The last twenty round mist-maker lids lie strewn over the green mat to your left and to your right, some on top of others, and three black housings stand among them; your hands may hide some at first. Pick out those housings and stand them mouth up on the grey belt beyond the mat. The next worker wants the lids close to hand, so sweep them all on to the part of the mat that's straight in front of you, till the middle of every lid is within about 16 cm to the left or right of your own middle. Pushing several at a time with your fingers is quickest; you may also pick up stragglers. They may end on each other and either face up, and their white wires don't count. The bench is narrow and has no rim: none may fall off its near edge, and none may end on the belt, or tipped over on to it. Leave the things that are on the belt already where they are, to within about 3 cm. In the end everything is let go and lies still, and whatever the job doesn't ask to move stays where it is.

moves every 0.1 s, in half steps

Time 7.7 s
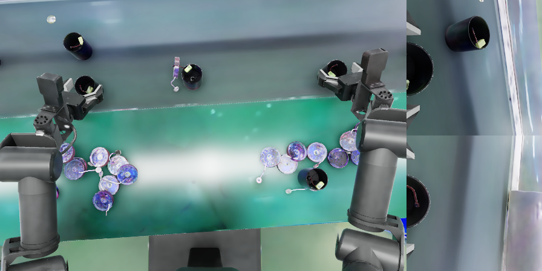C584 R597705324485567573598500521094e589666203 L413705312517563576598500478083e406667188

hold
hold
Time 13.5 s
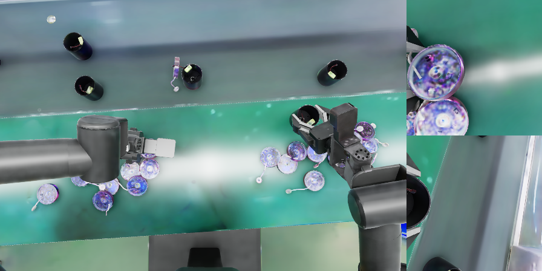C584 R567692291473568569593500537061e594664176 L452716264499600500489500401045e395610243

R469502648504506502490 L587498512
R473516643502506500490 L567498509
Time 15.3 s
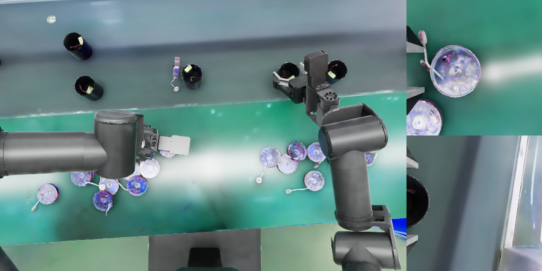C584 R561706322475567570594500534078e587667203 L459713266501600500487500401045e399611246

R500500500500500500506 L422416494500492500500
R507482482 L395442485502472500500
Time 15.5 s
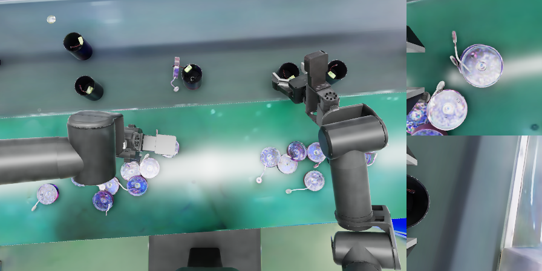C584 R561705321475567570594500534084e588667202 L448703265501600500493500400045e389604238

R512466465 L371478476502454500500
R535442438496494496500 L362500459498462500500
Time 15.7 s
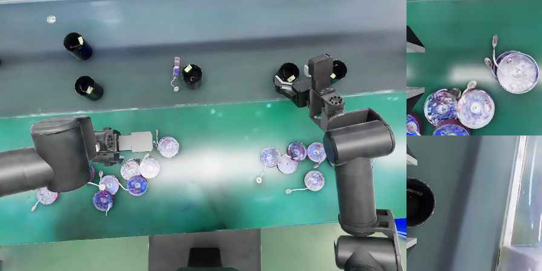C584 R562701316474567569594500535084e590666199 L434702262500600500509500400045e380603226

R552428419494488494500 L366504460500476500500
R595446425485468485500 L380508460500494500500
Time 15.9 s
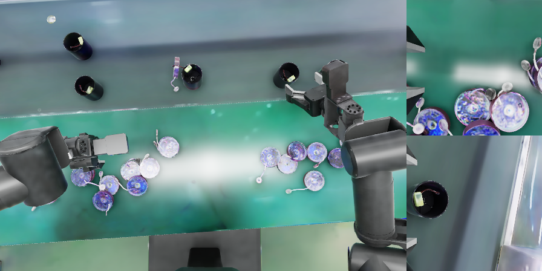C584 R568694308470570564590500543084e599661196 L421702259500600501515501401045e373604212

R619478430473448475500 L392510465498506500500
R647494441470442465500 L402512465498514500500
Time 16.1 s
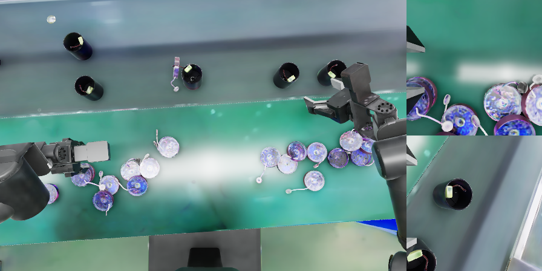C584 R580692301464579550579497561084e614647195 L410703255500600500509501400045e369608197

R643504441468440465500 L402514467500516500500
R645516441470442463500 L421512474500514498500
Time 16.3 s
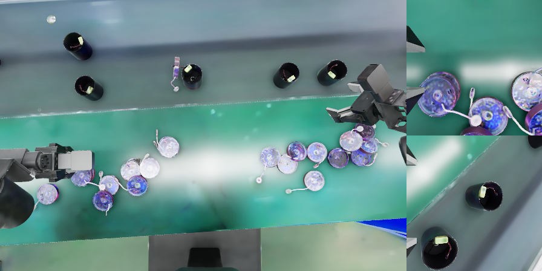C584 R591692296464586537567496574084e623634195 L403704253500600501504501400045e369612186

R641522443474442463500 L437510481498512498500
R639534439478442461500 L464504494500506500500
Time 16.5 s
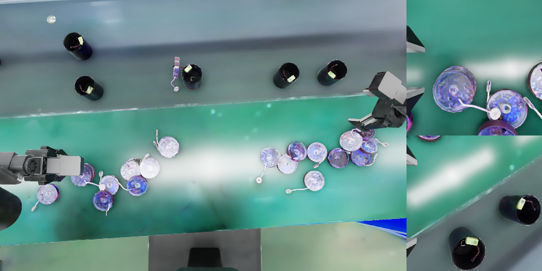C584 R608695289472594518543495590084e627623196 L396705251501600500499500400045e369614178

R637538443482444461500 L486502497
R627542444484446463500
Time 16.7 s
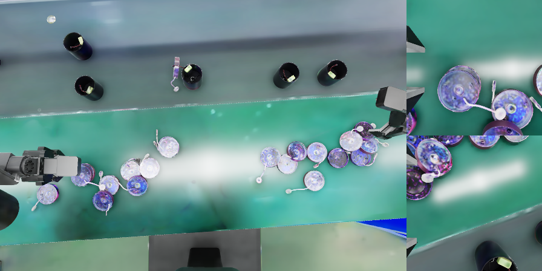C584 R622699283483598508521496598084e628620197 L395705251501600500499500400045e369615177

R620544448488448465500
R588534462493462474500
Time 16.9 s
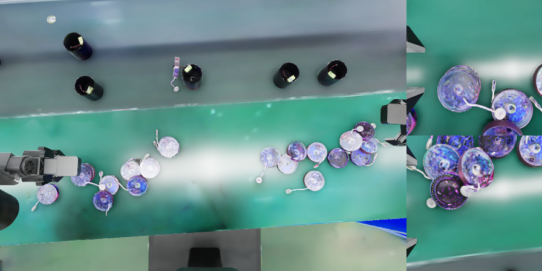C584 R631702280492600503506497600084e628619197 L395705251501600500499500400045e369615177

R559524475495478482500
R528510491498490490500
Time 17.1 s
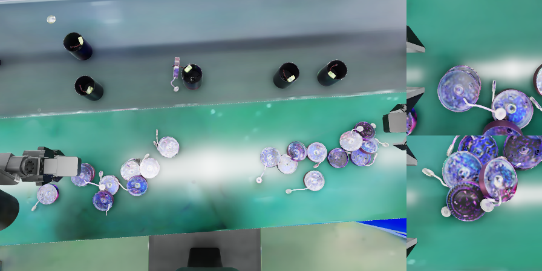C584 R638705276500600500496500600084e628620197 L395705251501600500499500400045e369615177

R508502498
hold
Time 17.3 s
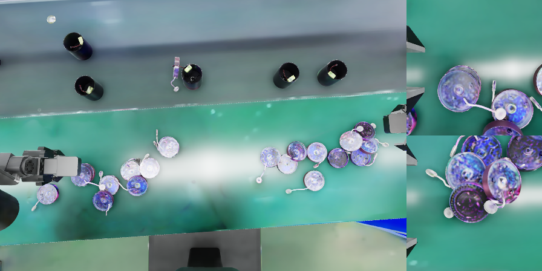C584 R639705276500600500496500600084e628620197 L395705251501600500499500400045e369615177

hold
hold
R500524498500500500460 L496522498500502500500
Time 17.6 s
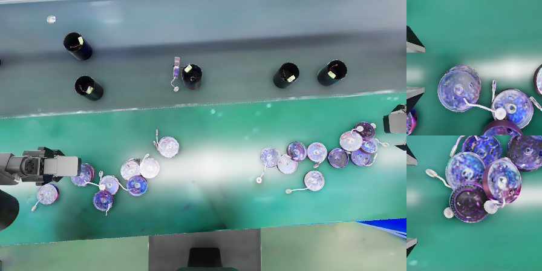C584 R639705276500600500496500600084e628620197 L395705251501600500499500400045e369615177

R500546498500498500460 L492544496
R496556496498498502471 L490554490498504502500
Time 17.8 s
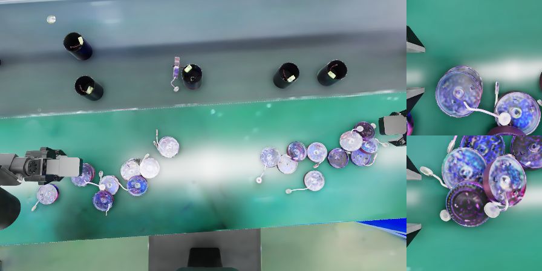C584 R639711276500600500495500600050e626623198 L394710251500600501498501400045e369614180

R496550498500500502490 L492554490
R474528499 L517532489
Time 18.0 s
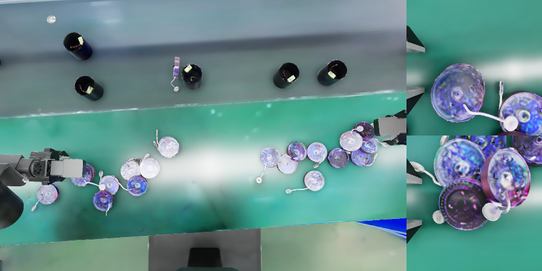C584 R638715276500600500495500600045e625626198 L394715250500600501497501400045e369613183

R452508498 L541512488
R424500498 L574502488
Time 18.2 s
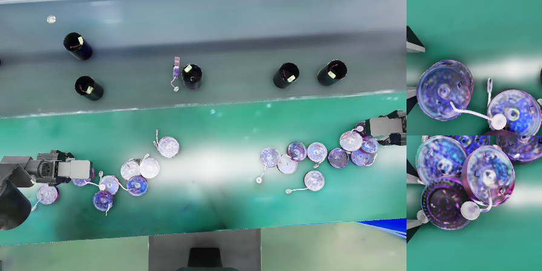C584 R632716276500600500496500600045e625627197 L399716249499600501498501400045e369612187

R410500494 L590500488
R397500491 L597500487498510498500
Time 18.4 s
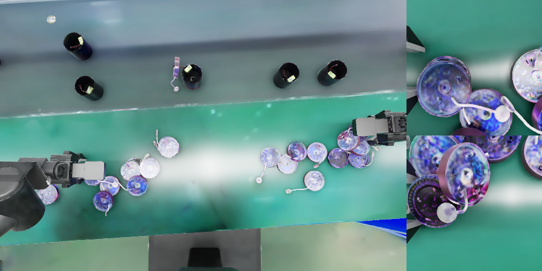C584 R623716276500600500496500600045e626627196 L408716249500600501497501400045e369609195

R397500491 L596500487498516500500
R397500491 L594500487498516500500
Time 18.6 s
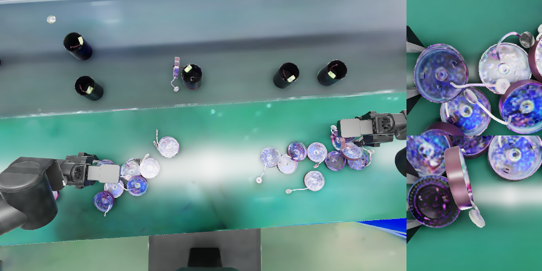C584 R616716275501600500496500600045e625628195 L415716248500600501494501400045e370607203

R397502491 L596500489498518500500
R397502489 L596500493498518500500
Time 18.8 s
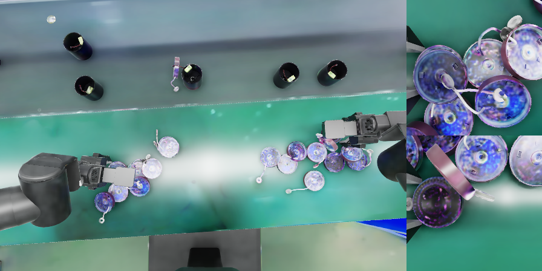C584 R604716274501600500496500600045e624632195 L427716247500600500487500401045e375606217

R393502489 L600500495498518500500
R395500491 L598500501500518500500
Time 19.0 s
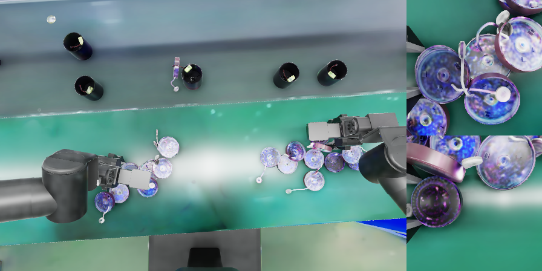C584 R593716273501600500496500600045e621636196 L437716247499600500481500402045e380607227

R393498491 L600500503500518498500
R395498489 L598500505500514498500
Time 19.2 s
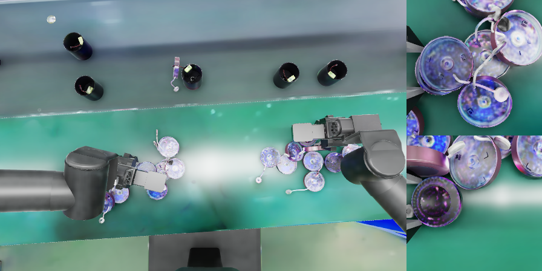C584 R586716272501600500496500600045e619639197 L444715247500600500476500403045e385609233

R393500485 L597502511500512498500
R393506481498496502500 L577502512500508498500
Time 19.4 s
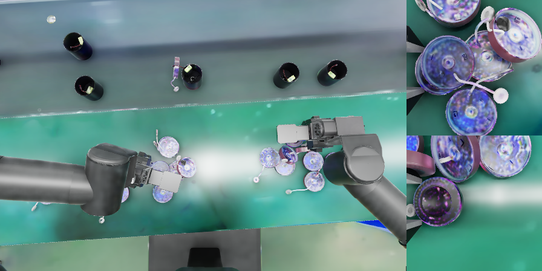C584 R574715272501600501495499600045e615645199 L456715248500600500472500404045e393613241

R395506479498494502500 L557500511500506500500
R395506475496494504500 L506486508
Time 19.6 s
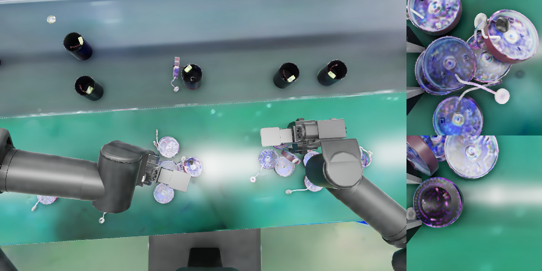C584 R564716269501600500494500600045e610650202 L460715249500600500470500405045e396614243

R397506475498494502500 L466472506
R399500483500492502500e460524542 L432442503502494500500
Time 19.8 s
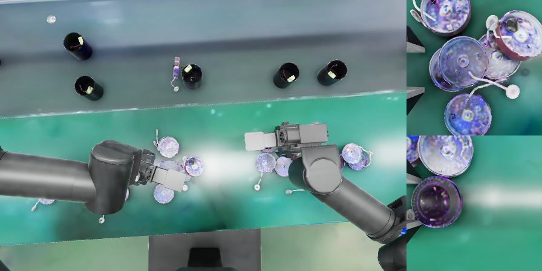C584 R554716267501600500492500600045e606654205 L455711249500600500470500404045e392610240

R399500481500490502500e460516548 L420418498500490500500
R421496486500490500500 L395442487502474500500
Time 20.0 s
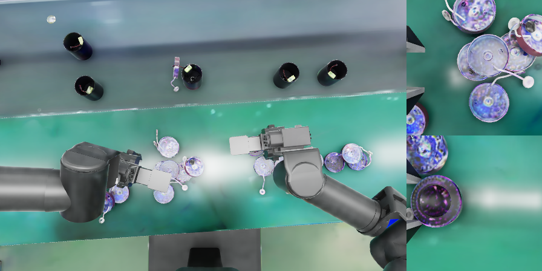C584 R544716265500600500489500599045e602655209 L446704249501600500475500403045e383604231

R437498487500492502500 L373478476502458502500
R490486498 L376498462498456502500
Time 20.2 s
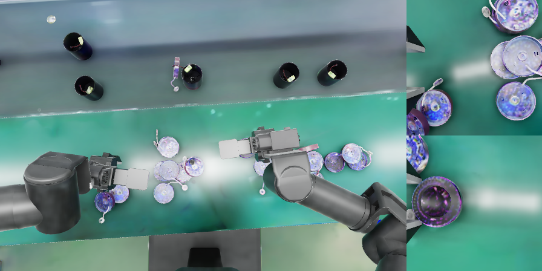C584 R540716264500600500486500599045e600656211 L433702246500600500490500400045e375603216

R530476505e535466510 L392500467500462500500
R561442511e561440511 L408502470500472498500
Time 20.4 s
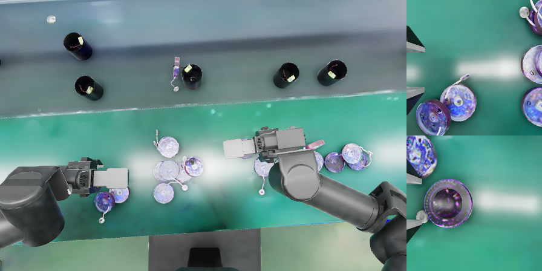C584 R542714264499600499486501599045e602654211 L424702244499600501500501400045e370605203

R571414515502498498500 L422504470500478498500
R596436507502486500500 L402508465498480498500e521574313
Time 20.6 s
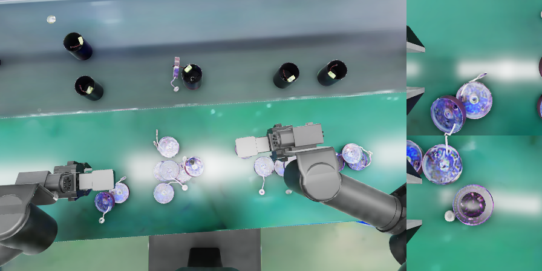C584 R551705265499600499483501599045e611645210 L414702241500600501507501400045e370615180

R620470500504476500500 L380510460498482498500
R640490489502478498500 L360510461500490502500
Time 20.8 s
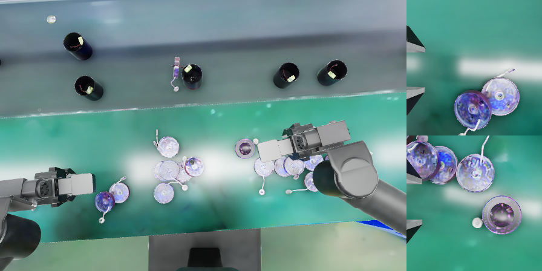C584 R563703265499600500474500596045e620634204 L402703237501600500511500401045e373619164

R641496485500480498500 L352510461
R647502485500492496500 L352510461500504502500
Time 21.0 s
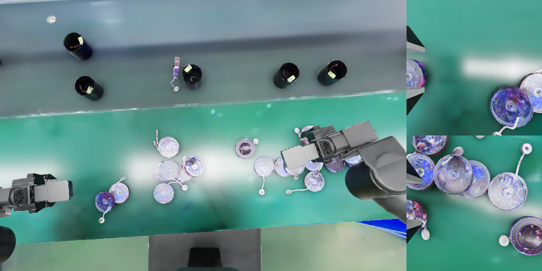C584 R577703263498600500467499595045e627622198 L388704233501600500510500400045e377618154

R649504485500504496500 L358508463500510502500
R647506483500516496500 L392506471500508502500
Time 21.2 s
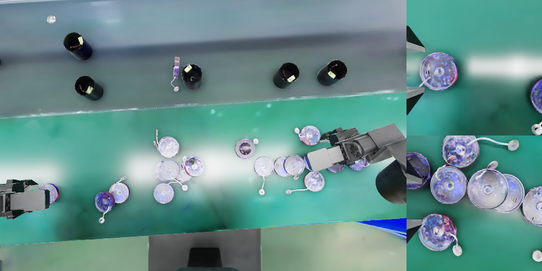C584 R591703262498600501470499595045e630610194 L375705229500600500505500400045e378616150

R647508485498526496500 L425504480
R637510483498532496500 L466502492
